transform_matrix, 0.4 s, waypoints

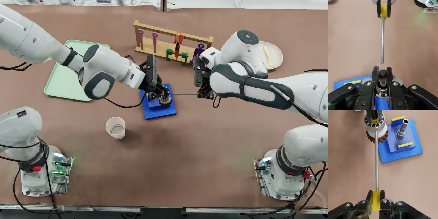R 241 -159 229, -1 24 -97, 100 1 0, 13. L 238 -6 239, 2 -71 -71, -100 -2 -1, 12. Camera -262 6 1100, 44 -1 -90, 1 -100 2
right matrix: -0.011 1.000 -0.005 0.241 0.970 0.012 0.243 -0.159 0.243 -0.003 -0.970 0.229; gripper: 0.013
left matrix: 0.012 -1.000 0.021 0.238 -0.707 -0.023 -0.707 -0.006 0.707 -0.007 -0.707 0.239; gripper: 0.012

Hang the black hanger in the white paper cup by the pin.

right matrix: -0.016 1.000 -0.018 0.238 0.970 0.020 0.244 -0.154 0.244 -0.013 -0.970 0.230; gripper: 0.000
left matrix: 0.010 -1.000 0.017 0.237 -0.705 -0.019 -0.709 -0.007 0.709 -0.005 -0.705 0.239; gripper: 0.000
